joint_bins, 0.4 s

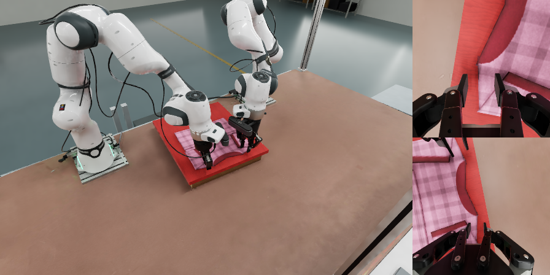R joints 66 12 -19 -136 12 155 -35, 368 -136 102, 6 11 -99, 95 -32 2, 38. L joints -100 32 54 -121 -44 138 64, 386 70 106, 2 -13 -99, -99 -12 -1, 37. Camera 962 -546 878, -63 43 -65, 56 83 0

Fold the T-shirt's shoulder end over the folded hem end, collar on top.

128 128 128 128 129 128 128 74 128 129 128 128 127 128 128 76
